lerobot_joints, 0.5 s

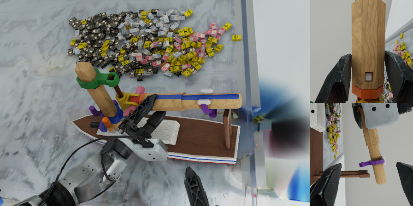R joints 3 -44 67 -4 -48 34 -56, 205 -117 155, 93 35 6, -6 -1 100, 65. L joints -25 10 -36 31 65 -6 28, 356 -36 175, 82 -56 13, 0 -23 -97, 36. Camera 0 -198 717, 53 25 -81, 14 -97 -21
{"right_j1.pos": 2.6, "right_j2.pos": -43.6, "right_j3.pos": 67.3, "right_j4.pos": -4.0, "right_j5.pos": -47.8, "right_j6.pos": 33.9, "right_j7.pos": -56.0, "right_grip.pos": 79, "left_j1.pos": -25.5, "left_j2.pos": 9.8, "left_j3.pos": -35.7, "left_j4.pos": 31.4, "left_j5.pos": 65.0, "left_j6.pos": -6.3, "left_j7.pos": 28.4, "left_grip.pos": 44}

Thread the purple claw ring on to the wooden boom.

{"right_j1.pos": 2.6, "right_j2.pos": -43.6, "right_j3.pos": 67.3, "right_j4.pos": -4.0, "right_j5.pos": -47.8, "right_j6.pos": 33.9, "right_j7.pos": -56.0, "right_grip.pos": 80, "left_j1.pos": -25.0, "left_j2.pos": 9.3, "left_j3.pos": -37.1, "left_j4.pos": 29.1, "left_j5.pos": 68.6, "left_j6.pos": -0.9, "left_j7.pos": 24.5, "left_grip.pos": 0}
